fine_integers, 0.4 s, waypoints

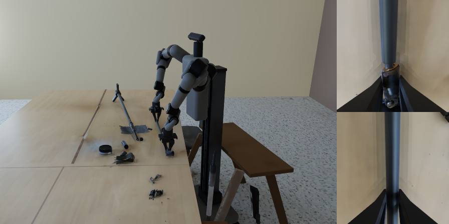R 210 -184 24, 4 18 -98, 99 -17 1, 15. L 285 266 17, 1 1 -100, -99 16 -1, 20. Camera 822 1764 833, -32 -88 -34, -94 34 0
20965,-18372,2393,-23092,-19451,-2221,1467,28542,26587,1708,-20331,23802,17,1964

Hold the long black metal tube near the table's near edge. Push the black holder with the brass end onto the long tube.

20872,-17814,1712,-22845,-19343,-2475,0,28377,27100,1250,-19504,24620,102,0
